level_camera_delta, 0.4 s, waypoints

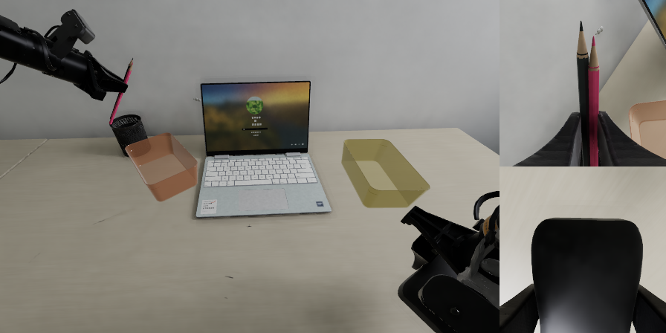R 252 297 118, 14 97 18, -57 -7 82, 63. L -305 175 510, 47 60 65, 61 32 -73, 12. Camera 392, -1 64 77, 100 1 0

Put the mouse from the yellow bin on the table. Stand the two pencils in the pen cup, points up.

R494516469495457491496 L478497520503485477495
